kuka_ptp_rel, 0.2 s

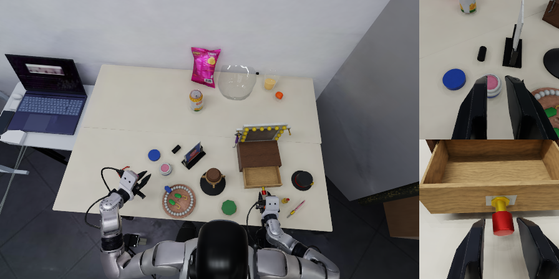R joints 6 -74 46 -34 55 -15 -42, 240 -189 46, 89 9 -45, 10 -99 0, 29. L joints 17 58 48 -20 -45 44 -53, 257 284 173, 77 -47 -42, -52 -85 0, 16. Camera 56 42 1001, 40 2 -92, 7 -100 1

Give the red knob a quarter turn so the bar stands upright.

R: PTP_REL {A1 0.07, A2 0.12, A3 -0.04, A4 0.00, A5 -0.10, A6 0.05, A7 -0.03}
R: GRIP(29.9)
L: GRIP(17.5)
